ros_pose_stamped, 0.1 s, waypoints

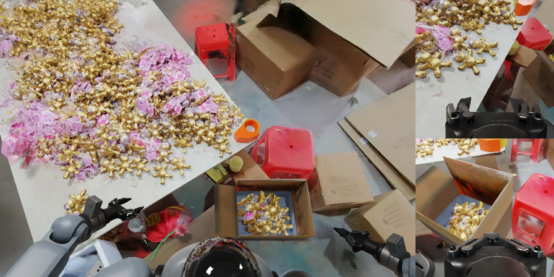R 199 -479 404, 46 46 -75, 57 -81 -15, 0. L 259 329 413, 44 -42 -79, -46 -86 20, 71. Camera 78 20 1470, 42 2 -91, 5 -100 0
right_pose: {position: {x: 0.1991, y: -0.4789, z: 0.4040}, orientation: {x: -0.901, y: -0.256, z: -0.306, w: 0.171}}
right_gripper: {position: 0.0000}
left_pose: {position: {x: 0.2586, y: 0.3293, z: 0.4129}, orientation: {x: 0.925, y: -0.199, z: 0.276, w: 0.168}}
left_gripper: {position: 0.0707}

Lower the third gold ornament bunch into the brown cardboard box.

right_pose: {position: {x: 0.1993, y: -0.4783, z: 0.4035}, orientation: {x: -0.901, y: -0.256, z: -0.306, w: 0.171}}
left_pose: {position: {x: 0.2349, y: 0.3980, z: 0.4121}, orientation: {x: 0.945, y: -0.141, z: 0.263, w: 0.131}}
left_gripper: {position: 0.0723}
